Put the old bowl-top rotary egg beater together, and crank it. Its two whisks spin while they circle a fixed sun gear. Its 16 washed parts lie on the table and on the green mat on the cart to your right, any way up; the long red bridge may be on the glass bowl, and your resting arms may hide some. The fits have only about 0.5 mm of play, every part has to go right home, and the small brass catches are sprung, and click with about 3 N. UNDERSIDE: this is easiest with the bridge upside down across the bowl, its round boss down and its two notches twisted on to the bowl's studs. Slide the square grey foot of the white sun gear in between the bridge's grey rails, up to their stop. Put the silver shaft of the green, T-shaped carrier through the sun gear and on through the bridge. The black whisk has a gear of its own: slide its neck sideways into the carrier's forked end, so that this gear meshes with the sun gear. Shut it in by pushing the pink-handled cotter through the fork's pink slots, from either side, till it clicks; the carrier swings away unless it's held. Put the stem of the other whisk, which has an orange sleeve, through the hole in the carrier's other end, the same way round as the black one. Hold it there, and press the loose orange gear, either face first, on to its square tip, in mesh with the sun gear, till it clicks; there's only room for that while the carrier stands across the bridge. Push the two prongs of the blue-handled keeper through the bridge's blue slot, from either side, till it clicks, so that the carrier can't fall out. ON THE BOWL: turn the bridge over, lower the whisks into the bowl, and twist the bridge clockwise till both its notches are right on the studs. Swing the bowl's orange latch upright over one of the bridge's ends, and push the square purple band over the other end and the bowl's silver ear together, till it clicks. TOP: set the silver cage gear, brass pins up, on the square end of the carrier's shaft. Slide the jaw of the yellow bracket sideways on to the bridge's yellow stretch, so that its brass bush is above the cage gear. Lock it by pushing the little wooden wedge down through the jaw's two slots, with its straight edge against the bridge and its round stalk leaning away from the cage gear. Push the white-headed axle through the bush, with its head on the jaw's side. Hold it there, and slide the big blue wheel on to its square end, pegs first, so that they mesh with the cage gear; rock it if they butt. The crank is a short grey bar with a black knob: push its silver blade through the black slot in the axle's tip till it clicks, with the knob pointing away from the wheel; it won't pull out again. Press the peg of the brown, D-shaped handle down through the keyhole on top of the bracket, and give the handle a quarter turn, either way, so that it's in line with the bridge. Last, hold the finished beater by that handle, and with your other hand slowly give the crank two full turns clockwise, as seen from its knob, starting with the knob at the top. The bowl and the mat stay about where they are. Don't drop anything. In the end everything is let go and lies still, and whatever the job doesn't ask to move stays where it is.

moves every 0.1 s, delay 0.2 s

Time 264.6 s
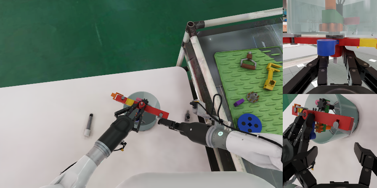C567 R520724313442572538574566489069e603609244 L500725334558526577420501560024e415657228

L500500499501505500490
L500500499500505501490
L500500500500503501490
hold
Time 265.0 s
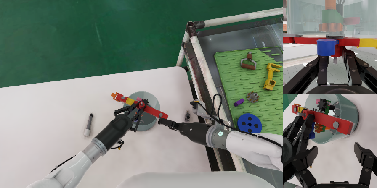C567 R520724313442572538574566489069e603609244 L500725333563526573424501565024e416655231

hold
hold
hold
hold
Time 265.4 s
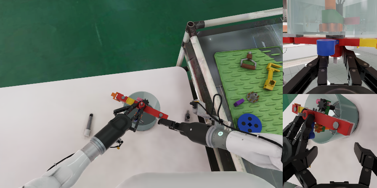C567 R520724313442572538574566489069e603609244 L500725333564526572425500566024e416654232

L500500500500500500514
L500500500500500500511
L500500500500500500510
hold
L500502499
hold
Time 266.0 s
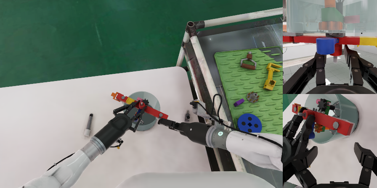C567 R520724313442572538574566489069e603609244 L500725334564525572425500566033e416654232

hold
L495500495
L491498490
L486498490
L487500490
L490500492
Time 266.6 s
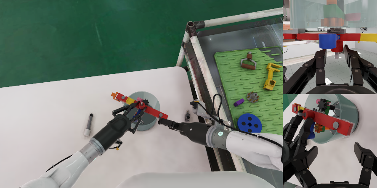C567 R520724313442572538574566489069e603609244 L499723331564525572425500567034e413653231

L494501495
L494502495
L494501494
L492501494
